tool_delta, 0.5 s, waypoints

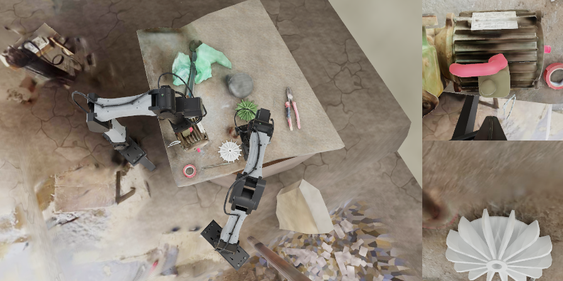R 136 1273 303, -25 97 1, 28 8 -96, 98. L -104 1090 347, 12 99 6, 41 1 -91, 0. Camera 1334, 0 97 25, 100 0 0

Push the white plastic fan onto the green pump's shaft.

R508501540490493502500 L501501498500501500500
